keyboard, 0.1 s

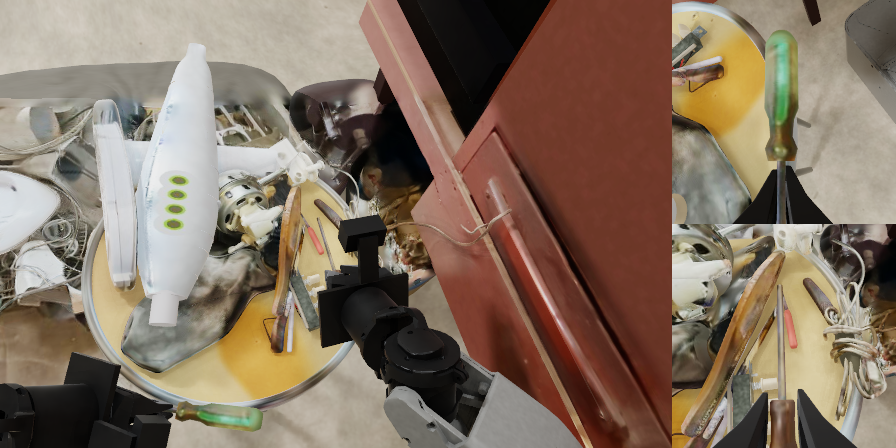R 101 527 241, -23 65 72, 95 0 30, 18. L -81 541 82, 64 74 21, -10 35 -93, 5. Camera 600, 16 85 51, 98 -19 0

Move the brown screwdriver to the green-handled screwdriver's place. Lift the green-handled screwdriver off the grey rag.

R> f1 w1 x18 L> a9 r1 s5 i2 e3 j1 x5
